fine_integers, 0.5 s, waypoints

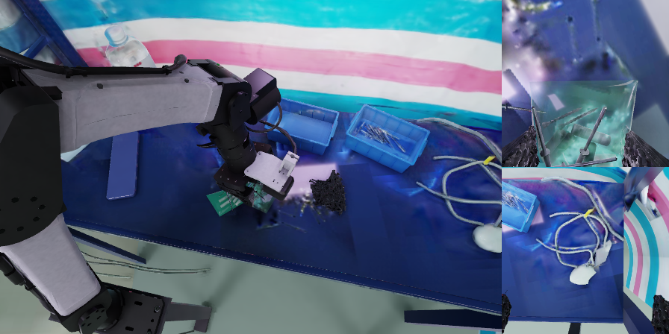R 276 -353 310, 45 2 -89, -1 -100 -2, 94. L 258 89 41, -24 -25 -94, -93 33 15, 53. Camera 56 4 566, 43 18 -89, 21 -97 -10
27592,-35324,30972,-30382,174,-7147,9400,25767,8852,4078,16422,-22555,922,5336

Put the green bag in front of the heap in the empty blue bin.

27589,-35321,30977,-30380,174,-7148,9400,25324,8064,5131,13703,-19550,4206,5138
